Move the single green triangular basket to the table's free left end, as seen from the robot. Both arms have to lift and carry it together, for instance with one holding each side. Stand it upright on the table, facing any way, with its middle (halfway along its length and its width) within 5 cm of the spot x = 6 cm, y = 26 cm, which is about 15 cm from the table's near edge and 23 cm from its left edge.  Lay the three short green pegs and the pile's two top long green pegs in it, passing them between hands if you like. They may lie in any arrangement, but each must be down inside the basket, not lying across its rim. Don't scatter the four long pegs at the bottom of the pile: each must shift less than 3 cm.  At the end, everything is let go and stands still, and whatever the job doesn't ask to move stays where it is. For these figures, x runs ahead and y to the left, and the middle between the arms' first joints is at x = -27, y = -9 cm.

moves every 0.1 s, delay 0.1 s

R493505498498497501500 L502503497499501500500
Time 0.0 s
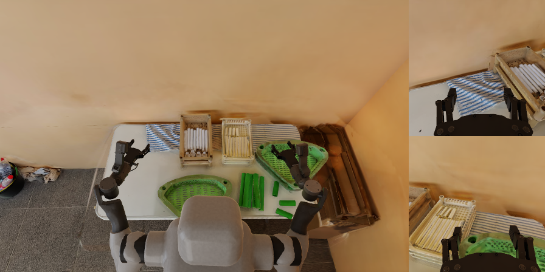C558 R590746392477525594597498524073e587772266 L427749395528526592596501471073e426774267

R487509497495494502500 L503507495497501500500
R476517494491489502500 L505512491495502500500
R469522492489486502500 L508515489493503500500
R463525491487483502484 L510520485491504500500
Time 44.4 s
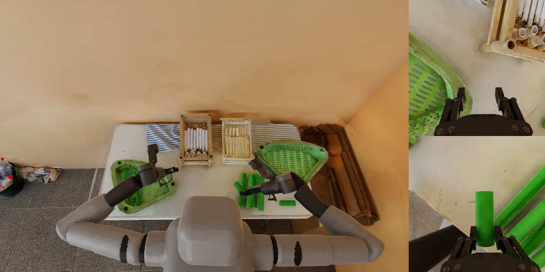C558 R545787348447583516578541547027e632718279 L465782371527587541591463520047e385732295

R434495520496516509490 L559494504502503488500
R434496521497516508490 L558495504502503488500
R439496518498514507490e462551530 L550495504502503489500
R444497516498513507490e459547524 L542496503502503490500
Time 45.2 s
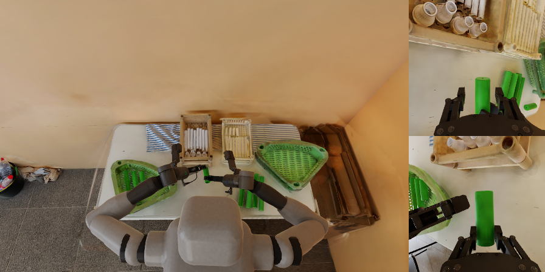C558 R504784362442575533581557513027e611751300 L499779374551575543579440512047e399749305

hold
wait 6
L507508501501500500500
L512516501
L513519498
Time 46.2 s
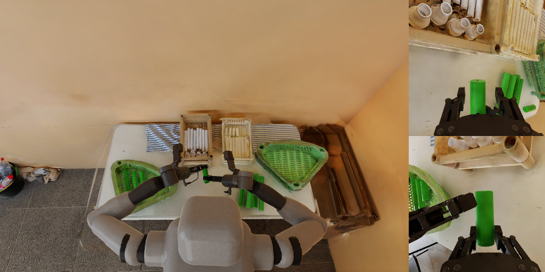C558 R504785362442575533581557513027e611751300 L501781375551574544579439512047e400750305

L511516499
L506509500500500500461
L502503499500500500461
L500501499500500501474
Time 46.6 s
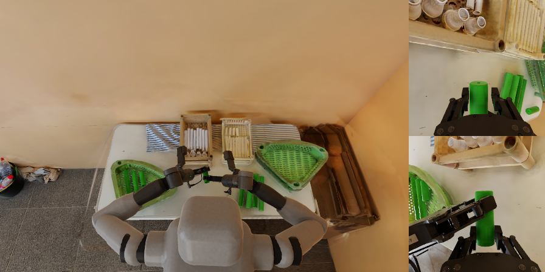C558 R504785363442575533581557513027e611751300 L504786375551574544579439512031e403752306

L501500498500500500482
L501499498500501500482
L501499499500501500482
R499500500500500500518
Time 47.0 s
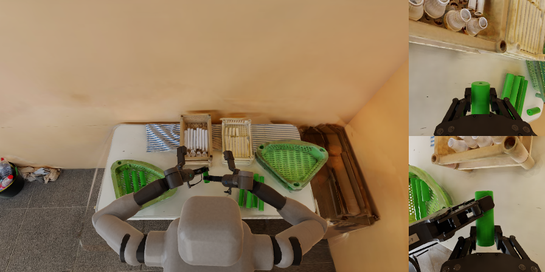C558 R504784363442574533581557513027e611751300 L504786375550575544579440512027e403752306

R499500500500500500518
R500500500500500500515
hold
hold
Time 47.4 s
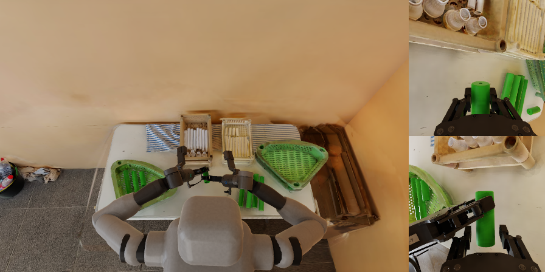C558 R504785362442574532581558513044e611751300 L504786374550575544579440512027e403752306

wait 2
R508494500500499499500 L495501499
R516487500500498498500 L491502499
R534484499502492495500 L482503500
R548485495503487492500 L477503499500499502490
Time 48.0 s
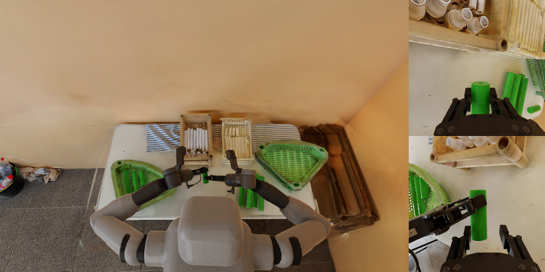C558 R511781361442577528582555518044e616745298 L502786374551574543579439511027e400750304

R557492494503484490500 L469504498499499504490
R557497491504481489500 L466504495499499505490
R557503490505481488500 L461503494499498507490
R555506490505481488500 L460503491499499508490
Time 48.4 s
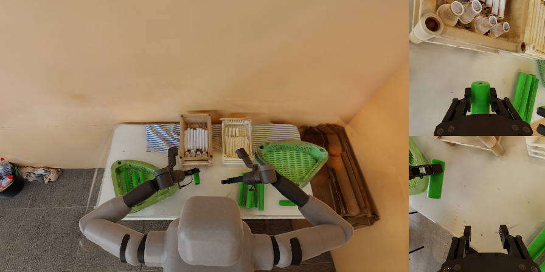C558 R531780357448583519581542540044e625734292 L491787372547577543582444512027e394745299

R553509488505481489500 L459502491499499509490
R552510488506482490500e517461476 L459503489498498510490
R556512484507480489500e516454473 L459504489498498510490
R560514481508477487500e513452469 L459505490498499509490
